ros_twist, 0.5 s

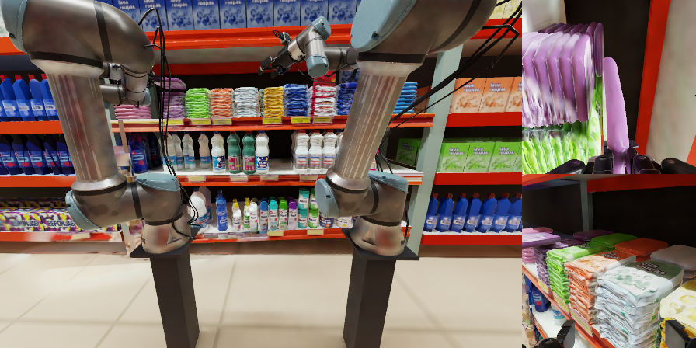R 432 15 188, 63 70 -34, 74 -67 0, 85. L 424 540 182, 89 -46 0, 0 0 100, 15. Camera -564 2 -49, 97 4 -25, 4 -100 -2

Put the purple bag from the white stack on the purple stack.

right_twist: {linear: {x: 0.000, y: 0.000, z: -0.003}, angular: {x: 0.00, y: 0.00, z: 0.00}}
right_gripper: {position: 0.087}
left_twist: {linear: {x: 0.002, y: 0.025, z: 0.000}, angular: {x: 0.00, y: 0.00, z: 0.00}}
left_gripper: {position: 0.000}
